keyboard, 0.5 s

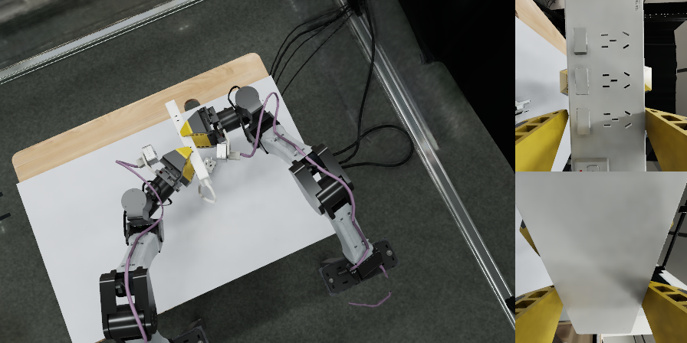R -176 1119 308, -91 0 -42, -1 -100 2, 86. L -170 1120 259, 65 1 76, 0 -100 2, 94. Camera 1295, 0 98 19, 100 0 0

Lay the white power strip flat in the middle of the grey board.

R> x42 L> d1
